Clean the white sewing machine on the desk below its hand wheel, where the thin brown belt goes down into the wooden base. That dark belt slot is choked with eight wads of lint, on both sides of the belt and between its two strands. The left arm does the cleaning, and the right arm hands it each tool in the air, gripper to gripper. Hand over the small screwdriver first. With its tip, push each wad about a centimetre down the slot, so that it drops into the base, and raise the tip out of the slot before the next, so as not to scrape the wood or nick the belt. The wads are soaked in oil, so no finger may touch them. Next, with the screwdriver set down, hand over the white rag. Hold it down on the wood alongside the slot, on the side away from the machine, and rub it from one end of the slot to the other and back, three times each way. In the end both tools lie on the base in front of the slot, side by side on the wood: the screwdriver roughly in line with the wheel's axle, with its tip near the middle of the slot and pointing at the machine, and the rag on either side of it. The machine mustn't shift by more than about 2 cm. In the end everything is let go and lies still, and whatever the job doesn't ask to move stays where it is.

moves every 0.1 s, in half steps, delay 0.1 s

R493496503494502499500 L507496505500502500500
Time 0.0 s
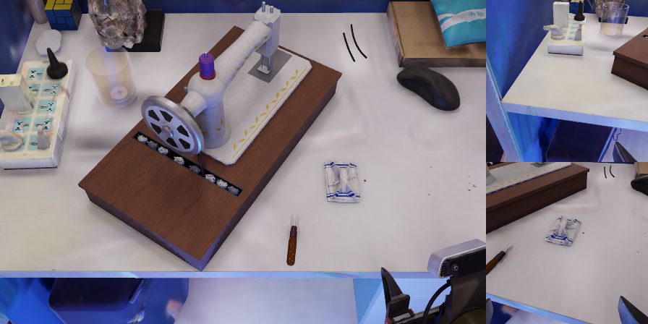C556 R553664322470534589595506530088 L413663299484523596599498517088

R485492505488504498500 L514490513500504500500
R466476516478514498488 L533472529504510501492
R450466525468520496488 L547454543508514500492
R432474536456530496480 L571442556513522498487
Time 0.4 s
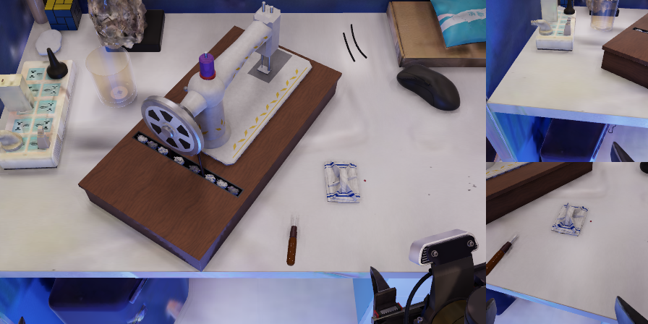C556 R547663322473548583596506528080 L418663303490527596599500511083

R423490541446536494486 L586438561514526499491
R416522537438538492480 L605440558515530497486
R414542533436538492486 L612446554515532497491
R424556526444532494484 L620456545515536497487
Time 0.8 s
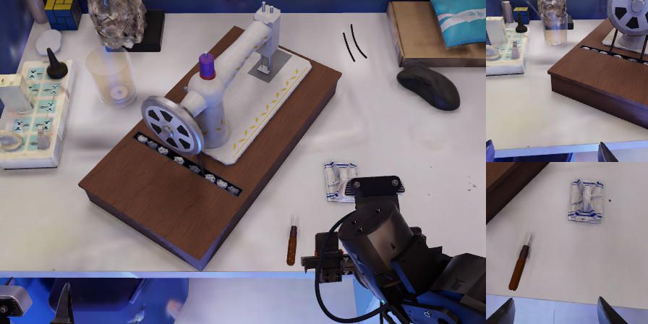C556 R531663330491576564600506506055 L436655313509524597600500491066

R431560520450528495490 L623464537513538496491
R447556512460520495490 L627470528513540496488
R458548508468516496494 L627476520513540496492
R475532501478510496495 L614482513513536496491
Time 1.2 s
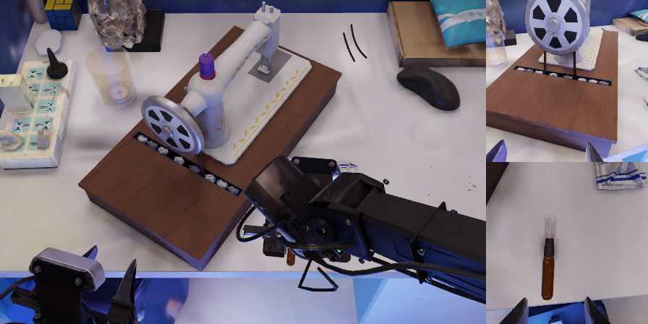C556 R518674335503592540599501489039 L460652319533520592594499467051

R484520499486508497500 L602484509511532496495
R494506497492504499500 L580484507511526498494
L566486504509522498500
R503498496 L544488504507514497500
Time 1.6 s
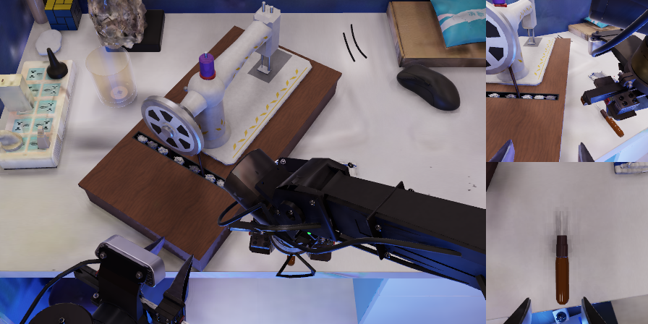C556 R514677336505594533599500485036 L477652321550516585586500449042

R503500496 L530488502507510497500
R503500496 L514488501504506499500
L508488500
L504490501
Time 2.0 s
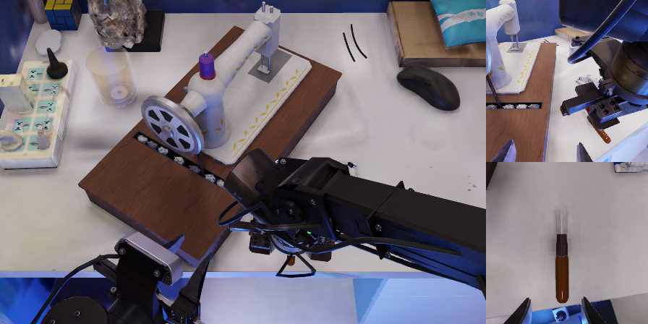C556 R514677335505595532599500485036 L482652322554515583583500445041

L502494500
L502494498
L502492500
L502492500
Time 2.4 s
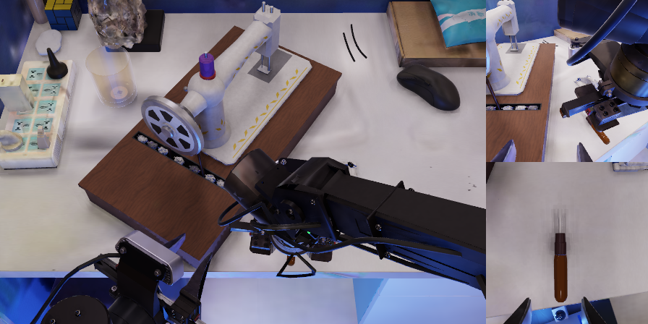C556 R515677335506595532599499485036 L482651322555514582583500444041

L502494500
L502494500
L502494500
L502494500
L500494500
L500494500
L502494498
L502494498
L500494500
L500494500
L500494500
L500494500
L500496500
L500496500
L500494500
L500494500
L500496500
hold
R502510511 L500496500
R504520521 L500496500
R507534538 L500496500
R511544551 L502496500
R506544542 L502496500
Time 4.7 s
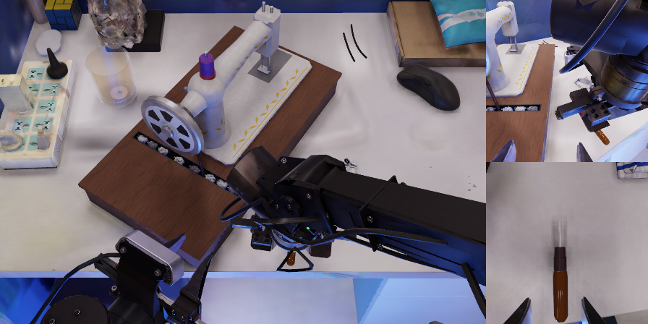C556 R516682339506595531599499484036 L482651322555514582583501444041

R503538527 L500496500
R500528512 L500496500
R499524504 L500496500
R500514502500498500464
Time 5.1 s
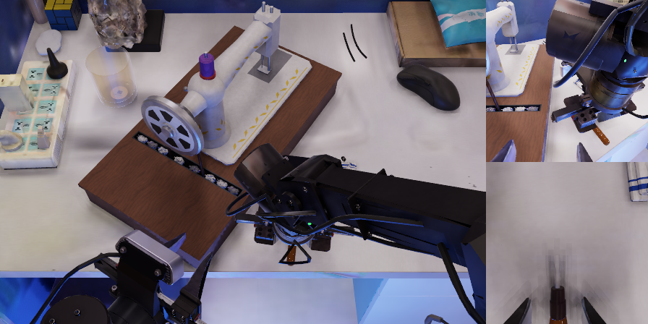C556 R516688344506595532599499484036 L482651322555514582583501444041

R502510502500498500464
R505510497498500498478
R507510495498500498490
R507510495498500498490
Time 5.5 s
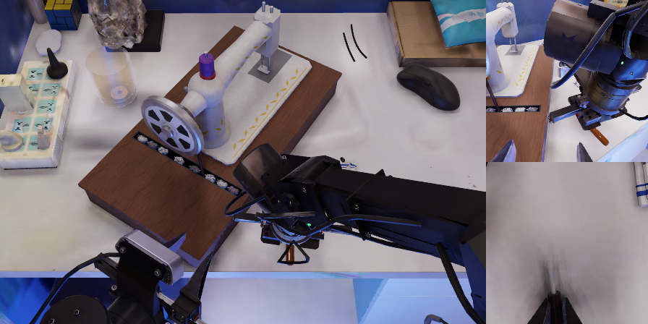C556 R516688345504594533599501485011 L482651322555514582583501444041

R507510495498500498490
R507498495
R507484495
R503452494494504501490
R494420497493508507490
R475396493488520522490
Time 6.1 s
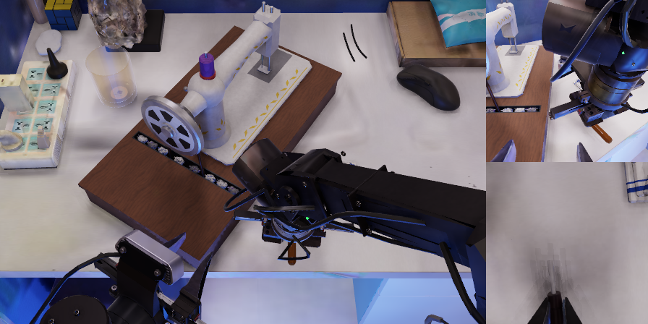C556 R515681344504595530599501483011 L482651322555514582583501444041

R464396485478532530490
R453410477471540537490
R450424476466544540490
R448452474466542538490
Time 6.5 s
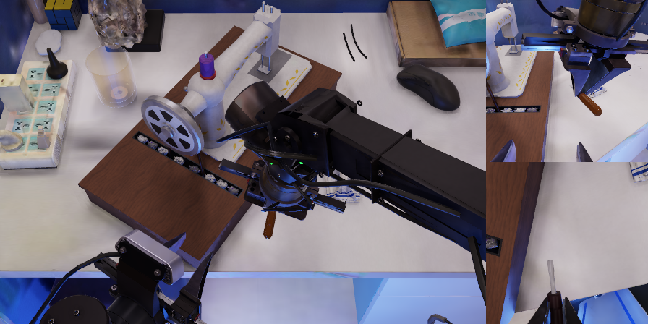C556 R507664343490598520592517464011 L482651322555514582583501444041

R449466478469540537490
R456480484474534532490
R460486486479528527490
R471492492486520518490
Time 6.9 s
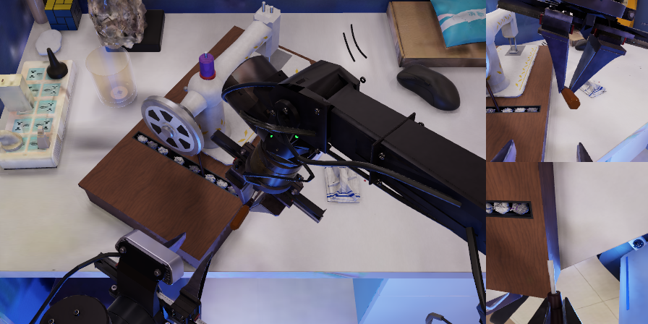C556 R498658339473596507576526441011 L482651322555514582583501444041

R480492498492514513490
R489496502497508507490
R493496503499504506490
R495498503
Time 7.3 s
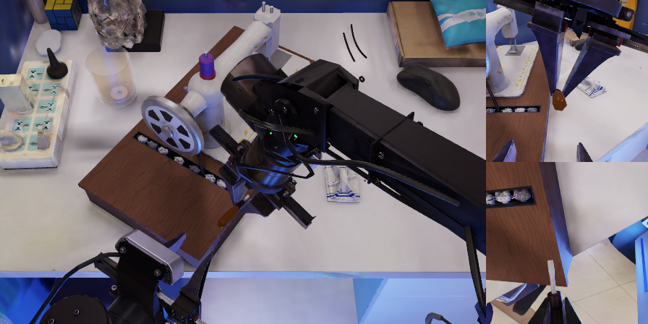C556 R495657339467594504569527433011 L482651322555514582583501444041

hold
hold
hold
L508500510
L519502520
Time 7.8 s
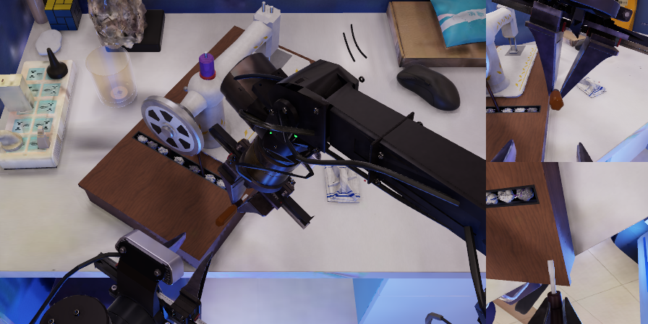C556 R495657339466594505569528433011 L483650322555514582583501444041

L532506535
L541508544502500498500
L535506543
L526504533
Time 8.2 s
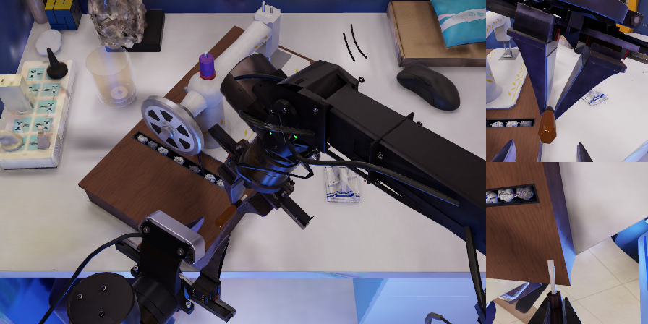C556 R494657339466594504569528433011 L488652329556513582583501444041

L518502524
L513504519
L506504511498500500460
L503504505500500500460
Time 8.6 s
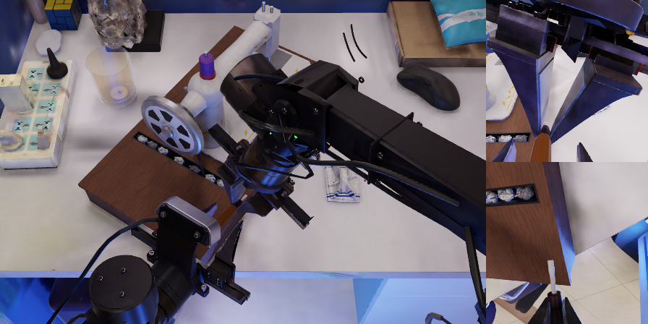C556 R494657339466594504569528433011 L492652333556512582583501444034

L502506500498500502474
L502506498498502502489
L502506498498502502489
L502506498498502502489
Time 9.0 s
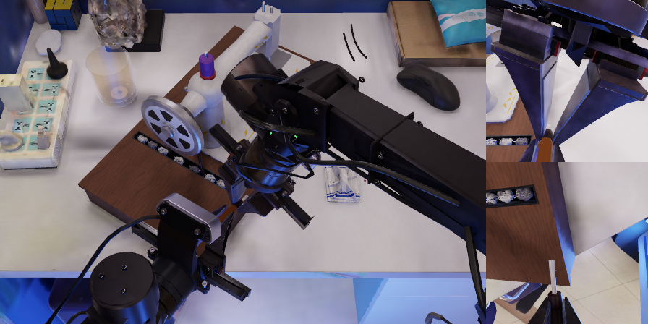C556 R495657339466594504568528433011 L492652334555512582583501444012

L502506498
L500506498
R502500500500498500525 L501506496
R502500500500498500526 L503508496
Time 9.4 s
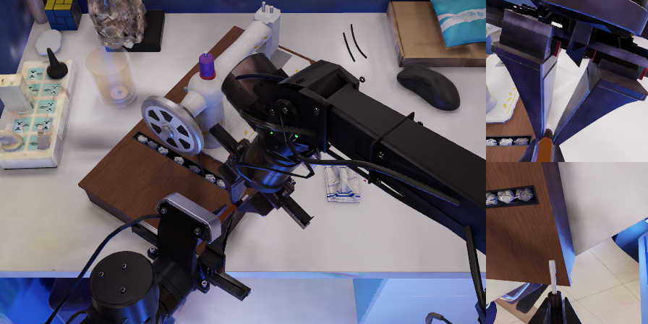C556 R495657339466594504568528432013 L492652334556512582583501444012

R500500498500498500520 L500506498
L500504498
L500506498
L500506498
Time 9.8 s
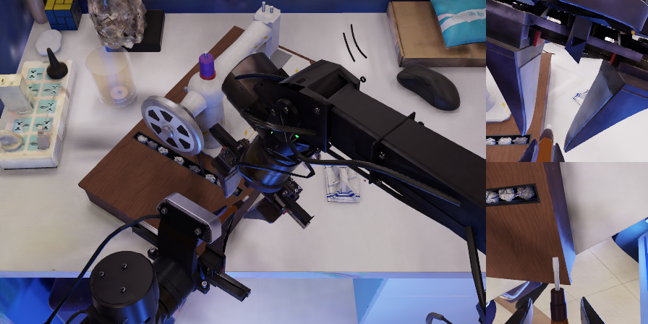C556 R495657339466594504569528433035 L492652334556513582583501444012

L500504498
R506488499 L500504498
R512476500 L500504498
R535472507499492496500 L500504498
R556476515500486492500 L500504498
R589502527497474485512 L497504504493500505490
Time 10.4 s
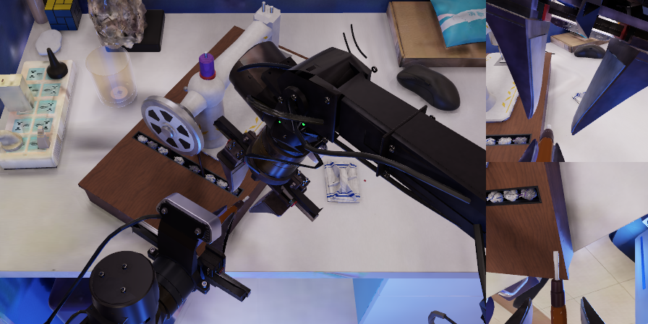C556 R498653340466594503571528435035 L492652334556513582583501444012

R607524534495462483512 L494504511488500508490
R624540544494454478516 L487504526477500516490
R630544545496448479510 L481506535467500522490
R632542545496446477515 L477512536460500527490
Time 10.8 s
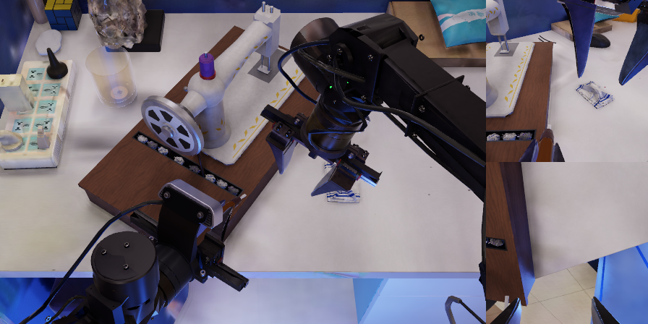C556 R519656348475597495585519451053 L491652337555524580583501444012

R634540547496446477510 L475520534456500528490
R622538541496450479512 L478526528458500527490
R611534535495454481508 L479534525463500526490
R588528529495462483509 L488540512474502518490
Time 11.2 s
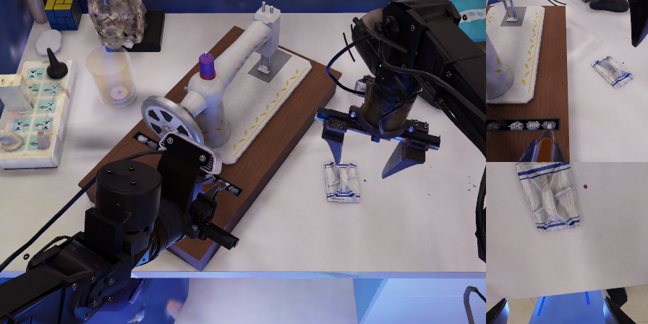C556 R543663358489599489597508477069 L486652345548549572583500444012

R571522523494468487505 L493536503486502510490
R546516513496478491500 L498522498493502503490
R531512506495486493500 L500508500
R516506501497492495500
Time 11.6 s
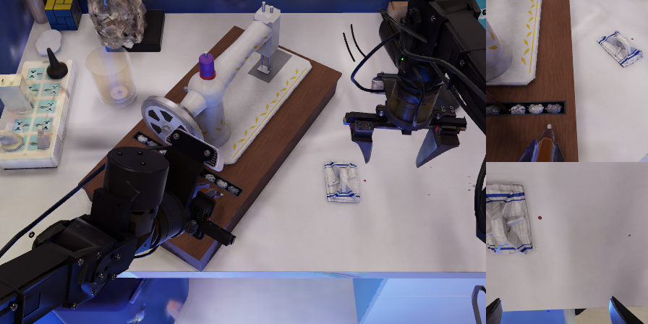C556 R554666362498599487600502494075 L485657346546558567583500444012

R509506498
R505504497
R503504496
R503504496
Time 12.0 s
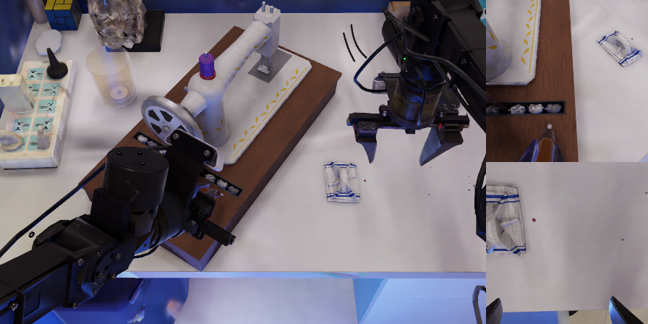C556 R555667363499599487600501497075 L485658346546558567583500444012

R503504496
R503504496
R503504496
R503504496
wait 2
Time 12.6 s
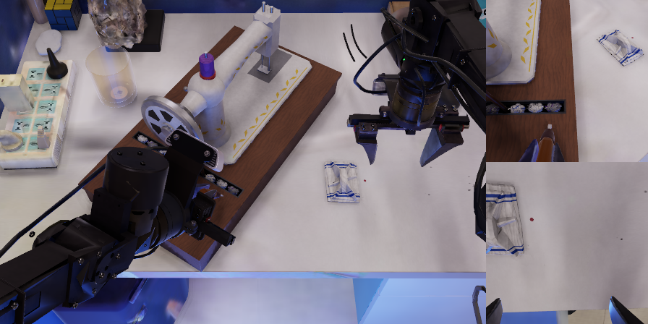C556 R556667363499599486600500497075 L485658346546559567583500444012

hold
L512502514
L523504527
L522510524
L514512515
L506518509
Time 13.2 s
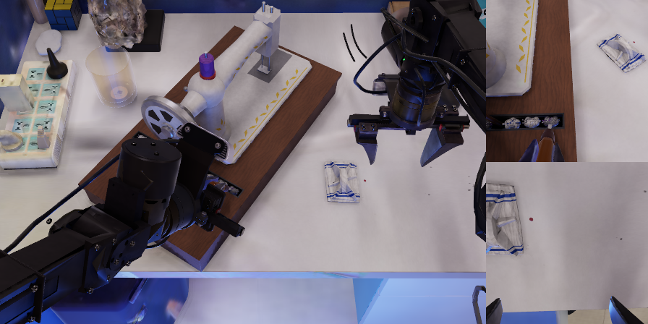C556 R556667363500599486600500497075 L488660349546559566582500443012

L507522507
L505522507
L503522505
L501512504
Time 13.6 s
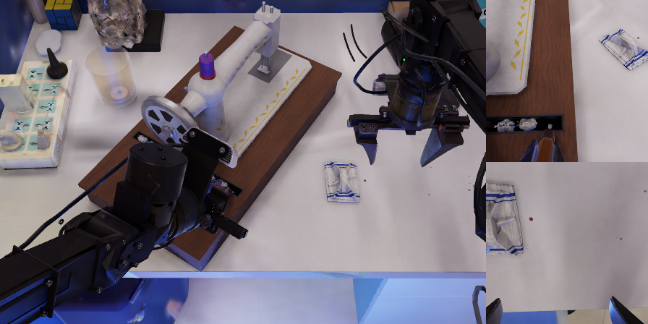C556 R556667363500599486600500497075 L489664351546559566582500443012

L502506502
L497482495
L494460491
L487460492
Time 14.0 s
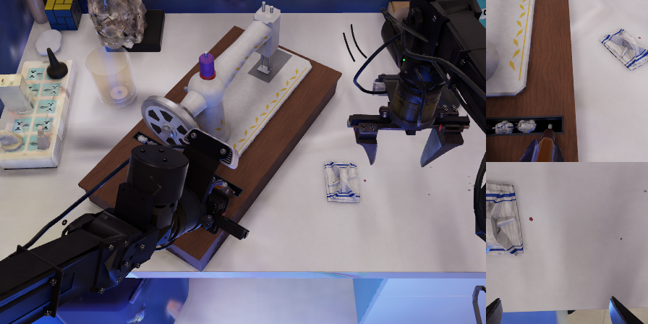C556 R556667363500599486600500497075 L489663351546559566582500443012

L486470497
L478490506
L473496511
L481498515
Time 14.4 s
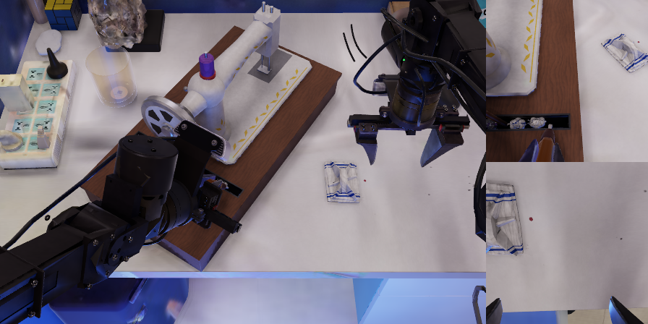C556 R556667363500599486600500497075 L486660351546559566583499444012

L491504515
L502516511
L504526509
L505522507
